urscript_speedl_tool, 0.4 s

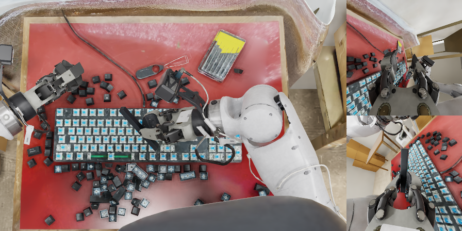R -59 885 173, -93 36 -7, 20 65 74, 15. L -198 835 286, 75 16 64, 35 -92 -17, 35. Camera 1005, 0 97 22, 100 0 0

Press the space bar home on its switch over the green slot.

speedl(in_tool([-0.033, -0.011, 0.081, -0.48, -0.87, -0.79]), a=5) # right
rq_move(255) # right
speedl(in_tool([0.034, -0.007, -0.017, 0.14, 0.13, -0.01]), a=5) # left
rq_move(180) # left
